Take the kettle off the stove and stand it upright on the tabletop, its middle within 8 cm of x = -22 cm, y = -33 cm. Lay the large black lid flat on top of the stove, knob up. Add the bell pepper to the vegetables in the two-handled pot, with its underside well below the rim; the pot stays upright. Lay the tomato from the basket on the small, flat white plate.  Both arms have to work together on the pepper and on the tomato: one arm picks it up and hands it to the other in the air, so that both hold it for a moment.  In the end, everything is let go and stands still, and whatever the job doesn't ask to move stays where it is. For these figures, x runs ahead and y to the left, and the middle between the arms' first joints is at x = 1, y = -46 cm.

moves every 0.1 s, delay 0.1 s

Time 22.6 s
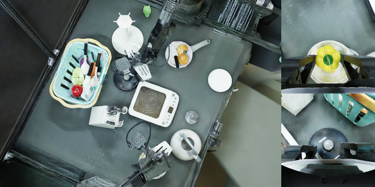C578 R479811335450582471549499413050 L502804249481598509428492431045

R497506498 L501508501
R496506498 L501508501
R496505498 L501509500
R497504499 L500507500
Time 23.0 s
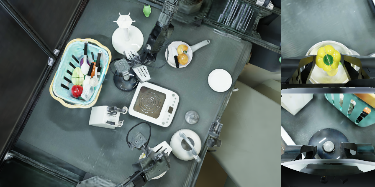C578 R478814334450582471549499413050 L502807249481598509428492431045

R498501500 L500503500
hold
hold
hold
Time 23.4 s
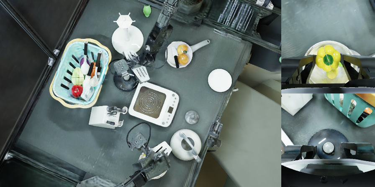C578 R477814334450582471549499413050 L502808249481598509428492431045

R500500500500501500460 L501500501500500500514
R500500500500501500460 L501500500500500500511
R500500499500500500464 L501500500500500500509
R500500500500500500477
